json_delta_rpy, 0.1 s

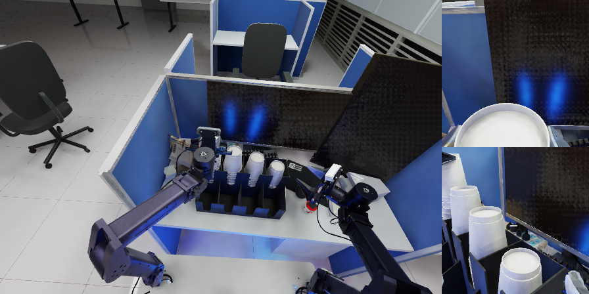R 337 -247 290, 65 76 -1, 76 -65 -2, 88. L 425 128 370, 100 -2 -3, -2 -100 -2, 63. Camera -83 69 869, 68 3 -74, 7 -100 3

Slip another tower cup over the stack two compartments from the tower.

{"left": {"position": {"x": -0.3, "y": 0.8, "z": 3.0}, "rotation": {"roll": -0.5, "pitch": -0.4, "yaw": 0.3}, "grip": 0.66}}
